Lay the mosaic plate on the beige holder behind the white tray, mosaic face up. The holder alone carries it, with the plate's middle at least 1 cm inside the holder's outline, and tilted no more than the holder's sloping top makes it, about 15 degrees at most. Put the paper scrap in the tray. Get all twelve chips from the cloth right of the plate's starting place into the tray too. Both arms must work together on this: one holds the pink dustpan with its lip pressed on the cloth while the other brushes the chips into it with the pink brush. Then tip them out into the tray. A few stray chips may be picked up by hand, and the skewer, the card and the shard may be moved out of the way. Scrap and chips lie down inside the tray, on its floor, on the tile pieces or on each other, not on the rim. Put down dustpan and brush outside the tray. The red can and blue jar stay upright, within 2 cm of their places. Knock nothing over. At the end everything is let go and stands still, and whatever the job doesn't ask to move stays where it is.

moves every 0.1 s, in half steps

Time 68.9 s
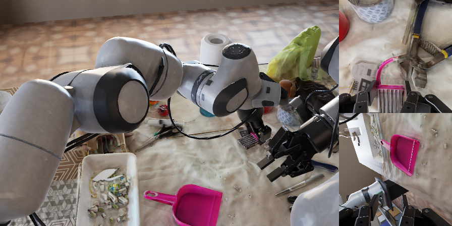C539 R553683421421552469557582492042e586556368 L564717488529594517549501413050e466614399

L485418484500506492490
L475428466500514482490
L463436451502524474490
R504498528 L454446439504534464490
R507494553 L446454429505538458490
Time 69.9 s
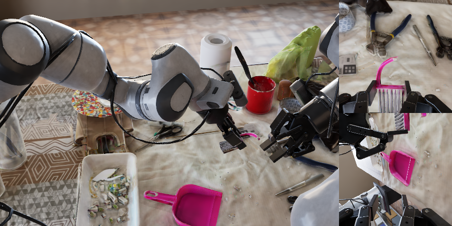C539 R557681437422555470560580494042e584558377 L547700465560580501510493401050e424599401

R493490589494500507500 L463444451512534445490
R490492586494500507500 L472446467509528447490
R486494583496500507500 L480448479509524451490
R483496580496500509500 L489454494509518459490
R479498577496500509500 L495458505507514467490
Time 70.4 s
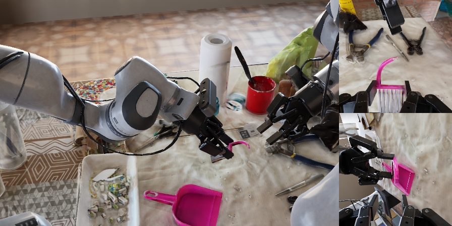C539 R557680451423555469560580493042e582562388 L539696453575565489489496401050e401609400

R473502568496502509500 L501462516505508475490
R467506560496502507500 L503466525506504481490
R457512540496502507500 L503470533505500485490
R449518526496502507500 L502474537506496489490
R439524507498502508500 L499476541506496491490
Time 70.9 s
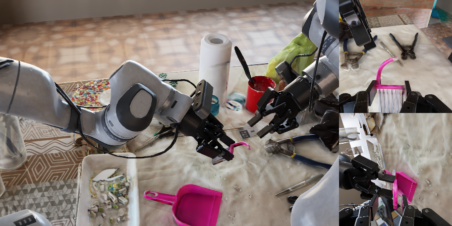C539 R552682458422554468559580493042e580565395 L540694450579560485484497401050e396614400

R433532496498502508500 L499478543506494491490
R434536492501504506500 L497478544506494491490
R439536487501504504500 L497482542504494493490
R448532487501504504500 L501488535503496495490
R463520492503504505500 L506494522
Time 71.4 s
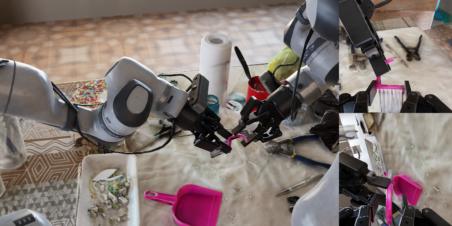C539 R542688456423553466559580492042e578566397 L538691455581558488486499401050e395615399

R469516493503506505500 L508498510
R472514496505506505500 L508502502
R474512496505506507500 L506502499
R473512494505504507500 L504502499
R475512495505504507500
